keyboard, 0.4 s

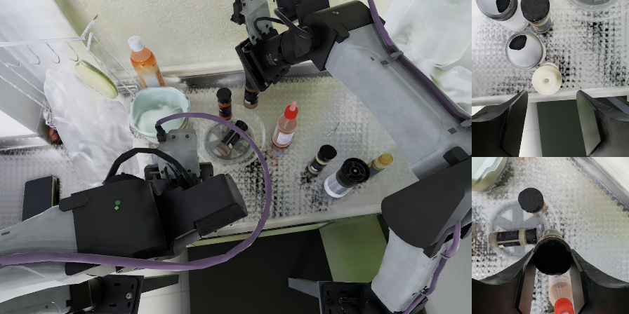R 43 421 396, -51 72 47, 66 -1 75, 37. L -93 457 125, -5 77 64, 100 2 6, 57. Camera 618, 0 91 42, 100 0 0

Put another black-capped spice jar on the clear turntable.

R> a2 f12 w3 x13 L> a2 f14 s2
